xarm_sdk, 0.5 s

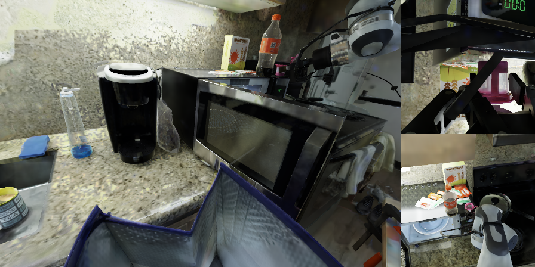R 638 -240 322, 91 12 -39, -13 99 -1, 43. Camera 338 583 365, 61 -66 -43, -71 -70 7
arm.set_servo_cartesian([637.9, -239.7, 322.3, -178.5, 67.0, -171.1])
arm.set_gripper_position(412)

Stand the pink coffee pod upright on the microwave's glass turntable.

arm.set_servo_cartesian([617.4, -234.5, 338.1, -179.7, 67.9, -172.0])
arm.set_gripper_position(26)
